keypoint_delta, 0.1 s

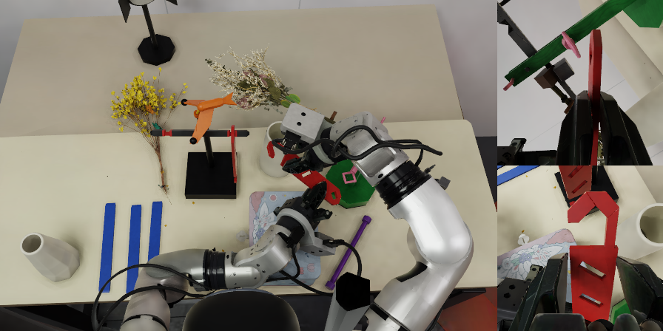R 72 666 359, -54 82 19, 39 5 92, 36. L 129 722 327, 57 22 80, -55 82 16, 5. Camera 864, 0 89 46, 100 1 0

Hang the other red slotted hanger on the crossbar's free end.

R500500500514502533486498467 L500500500503496499497504501
